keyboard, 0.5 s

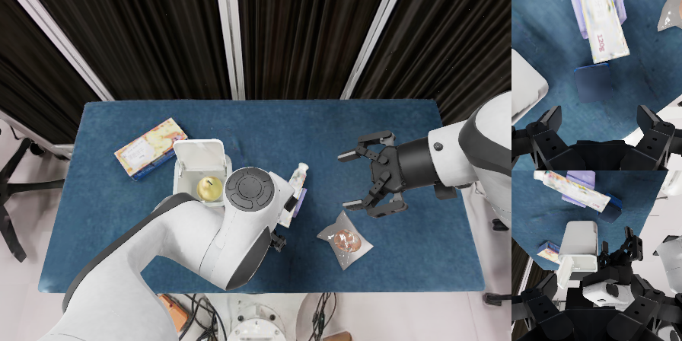R 165 525 189, -72 70 2, -1 1 -100, 85. L 3 720 134, 4 100 1, 77 -2 -64, 85. Camera 864, 0 93 37, 100 0 0

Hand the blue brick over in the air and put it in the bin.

R> f1 L> f7 q4 j1
